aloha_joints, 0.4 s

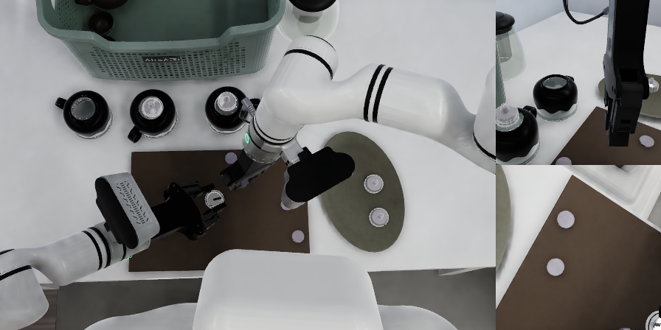R joints 73 107 -143 -62 -97 -66 32, 279 21 95, -11 21 -97, -48 84 24, 19. L joints -10 -82 160 89 153 -10 -185, 252 70 78, 40 -72 -57, -87 -49 0, 23. Camera 71 21 1014, 24 -1 -97, -4 -100 0
[-0.182, -1.436, 2.788, 1.557, 2.667, -0.174, -3.225, 0.40, 1.279, 1.864, -2.493, -1.075, -1.693, -1.156, 0.563, 0.32]

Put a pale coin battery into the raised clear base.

[-0.182, -1.436, 2.788, 1.557, 2.667, -0.174, -3.225, 0.29, 1.311, 1.949, -2.483, -1.009, -1.709, -1.139, 0.593, 0.21]
